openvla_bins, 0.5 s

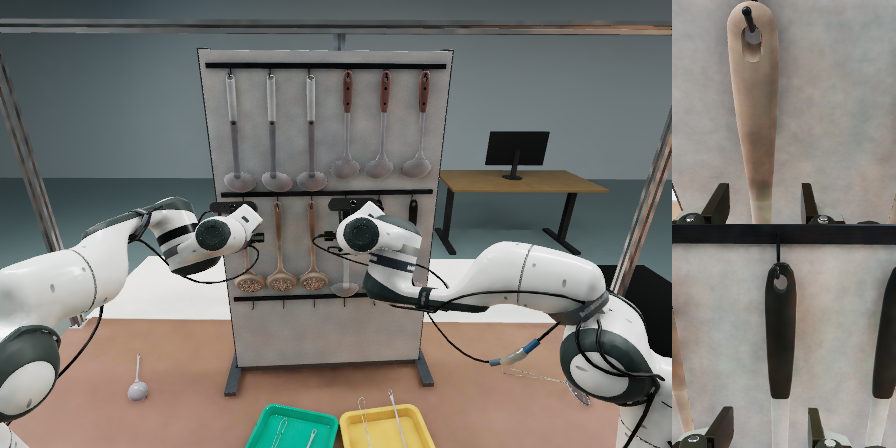R 35 34 1085, -4 3 100, 100 -2 4, 51. L -276 46 1142, -4 6 100, 100 -2 5, 49. Camera 1057, 0 -92 -38

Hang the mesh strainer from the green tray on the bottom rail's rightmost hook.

138 142 126 112 124 109 122 129 127 107 128 128 128 141
